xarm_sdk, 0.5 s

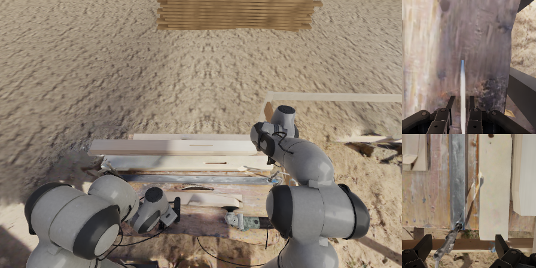R 558 -374 213, -1 0 -100, 100 2 -1, 88. L 276 162 13, 0 0 -100, -100 -6 0, 23. Camera -53 -33 1150, 63 1 -78, 3 -100 1
right.set_servo_cartesian([557.9, -374.3, 212.8, -179.6, 0.2, 91.2])
right.set_gripper_position(850)
left.set_servo_cartesian([276.5, 161.6, 12.8, -179.9, 0.0, -86.5])
left.set_gripper_position(217)

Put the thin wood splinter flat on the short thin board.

right.set_servo_cartesian([558.0, -374.3, 212.7, -179.5, 0.2, 91.1])
left.set_servo_cartesian([275.5, 161.3, 13.8, -179.9, 0.1, -86.4])
left.set_gripper_position(2)
